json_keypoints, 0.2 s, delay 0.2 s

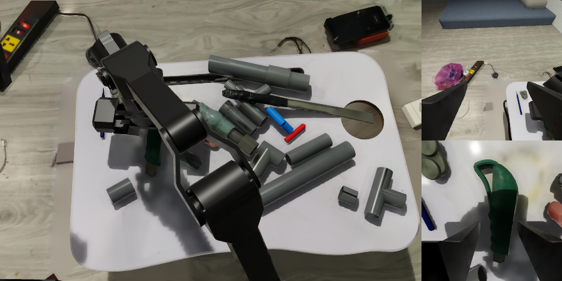R 343 -1 20, -3 -3 -100, -6 -100 3, 53. L 357 235 301, 79 1 -61, 2 -100 1, 86. Camera 28 -117 840, 34 0 -94, 1 -100 0
{"right": {"points": [346.8, 2.6, 140.2, 345.3, 35.8, 19.2, 340.9, -37.1, 21.3]}, "left": {"points": [261.9, 234.1, 374.3, 358.4, 182.3, 302.1, 355.9, 288.2, 300.6]}}

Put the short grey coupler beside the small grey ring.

{"right": {"points": [344.8, 4.1, 170.5, 344.0, 38.4, 49.6, 338.3, -36.0, 51.6]}, "left": {"points": [261.8, 234.1, 374.3, 358.4, 182.3, 302.2, 355.9, 288.3, 300.7]}}
